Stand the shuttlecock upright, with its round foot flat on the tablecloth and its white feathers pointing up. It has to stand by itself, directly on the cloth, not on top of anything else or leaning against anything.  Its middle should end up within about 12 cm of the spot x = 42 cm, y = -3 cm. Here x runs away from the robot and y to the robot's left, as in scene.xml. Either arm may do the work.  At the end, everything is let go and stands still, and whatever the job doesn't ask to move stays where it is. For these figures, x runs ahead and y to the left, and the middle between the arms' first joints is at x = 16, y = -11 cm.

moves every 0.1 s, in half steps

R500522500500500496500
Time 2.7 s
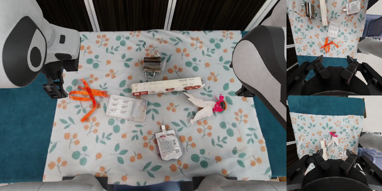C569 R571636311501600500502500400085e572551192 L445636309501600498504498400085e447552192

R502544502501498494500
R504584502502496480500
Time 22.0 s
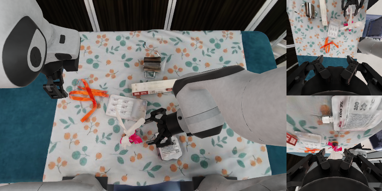C569 R505693283424564488515499401070e563546244 L445636309501600498504498400085e447552192

hold
hold
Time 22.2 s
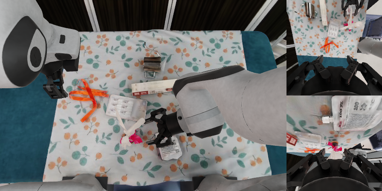C569 R505693283424564488515498401070e563546244 L445636309501600498504498400085e447552192

hold
hold
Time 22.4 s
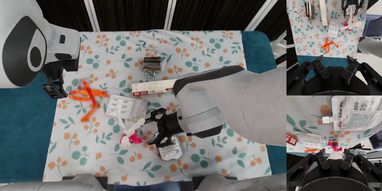C569 R505693283424564488515498401070e563546244 L445636309501600498504498400085e447552192

hold
hold
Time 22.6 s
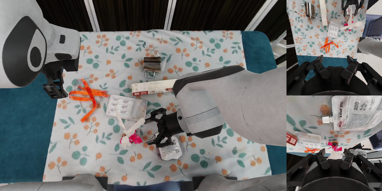C569 R505693283424564488515498401070e563546244 L445636309501600498504498400085e447552192

hold
hold
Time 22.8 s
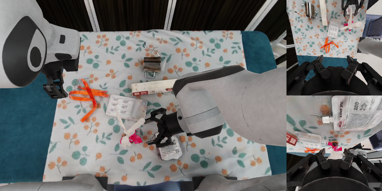C569 R505693283424564488515498401070e563546244 L445636309501600498504498400085e447552192

done
